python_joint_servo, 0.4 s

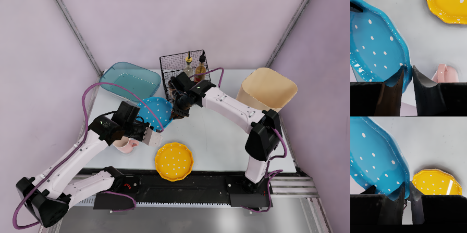R joints 44 107 97 -52 -8 58, 277 45 177, 24 44 -87, -15 -87 -48, 7. L joints -32 59 54 -54 13 78, 212 165 175, 32 -46 -83, -83 29 -48, 14. Camera -124 8 849, 51 3 -86, 1 -100 -3
right.servo_j([0.767, 1.868, 1.692, -0.911, -0.147, 1.007])
right.gripper.move(0.007)
left.servo_j([-0.565, 1.028, 0.938, -0.947, 0.220, 1.355])
left.gripper.move(0.014)

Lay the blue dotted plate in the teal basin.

right.servo_j([0.767, 1.866, 1.692, -0.902, -0.149, 1.007])
right.gripper.move(0.050)
left.servo_j([-0.561, 1.031, 0.939, -0.965, 0.226, 1.350])
left.gripper.move(0.000)
